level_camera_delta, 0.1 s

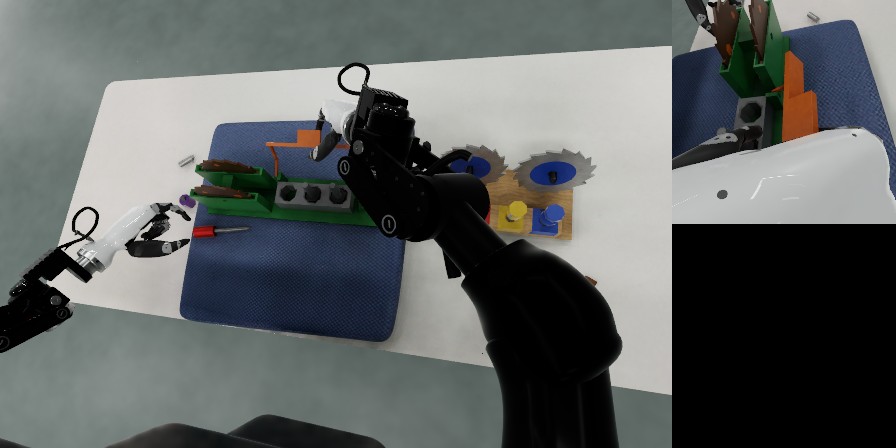R -161 591 296, -78 62 -8, 10 25 96, 39, tips -36 117 223, -30 171 204, -40 120 159, -60 125 150, -80 130 142. L -436 670 183, 83 56 6, -4 -4 100, 36, tips 36 119 224, 31 171 208, 41 123 159, 61 128 151, 82 135 145. Camera 745, -20 95 25, 98 20 0

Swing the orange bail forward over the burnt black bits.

R499487485503496502499t500501500 L500500500500500500505t500501500i500500500
